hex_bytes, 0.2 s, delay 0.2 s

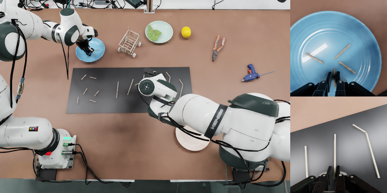R 49 1001 454, 13 90 42, 96 1 -30, 16. L -385 999 695, 0 100 0, 85 0 -53, 15. Camera 1017, 0 93 36, 100 0 0

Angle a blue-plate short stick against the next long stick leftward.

80180C8007FA7FC7FDFFA7F68087D9800800800FF6
